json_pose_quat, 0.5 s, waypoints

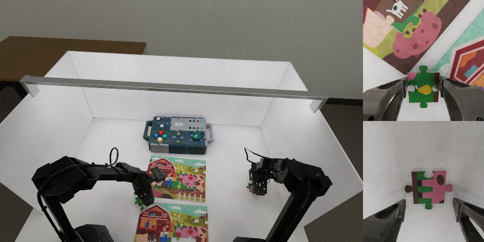R 326 -377 26, 0 0 -100, -100 3 0, 60. L 227 142 40, -1 1 -100, -80 -60 0, 43. Camera -102 -35 935, 68 3 -74, 7 -100 2
{"right": {"position": [0.326, -0.377, 0.026], "rotation": [0.000, 0.697, -0.717, -0.003], "gripper": 0.060}, "left": {"position": [0.227, 0.142, 0.040], "rotation": [0.002, -0.895, 0.446, 0.008], "gripper": 0.043}}

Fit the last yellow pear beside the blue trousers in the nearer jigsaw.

{"left": {"position": [0.118, 0.027, 0.042], "rotation": [0.017, -0.803, 0.595, 0.020], "gripper": 0.032}}
